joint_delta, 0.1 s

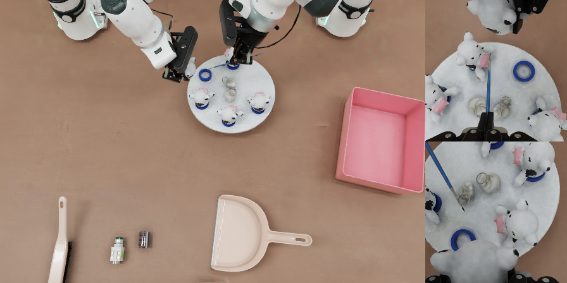R joints 43 2 7 -134 31 147 -44, 330 -68 199, -5 37 -93, 93 -32 -18, 53. L joints -29 -5 -24 -137 -20 148 46, 325 77 243, 6 -33 -94, -99 -13 -1, 3. Camera 871 32 1047, -34 -2 -94, 0 100 -2

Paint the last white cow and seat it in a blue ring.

R524486506485372531781461 L507468519491490439577497
